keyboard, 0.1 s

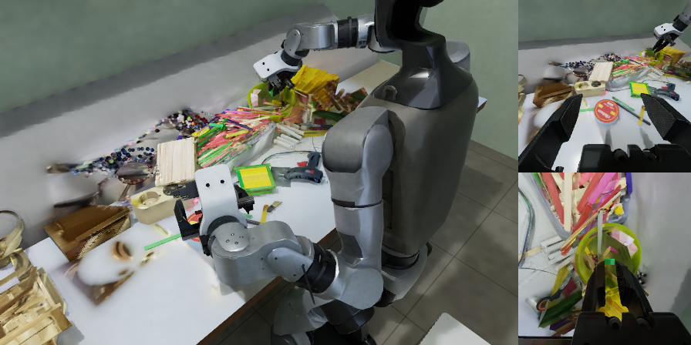R 40 485 863, -34 91 24, -53 -40 75, 13. L -82 431 431, -34 28 90, 94 -1 35, 82. Camera 608, 0 67 75, 100 0 0

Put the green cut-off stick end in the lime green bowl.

R> a1 r1 w3 e1 x13
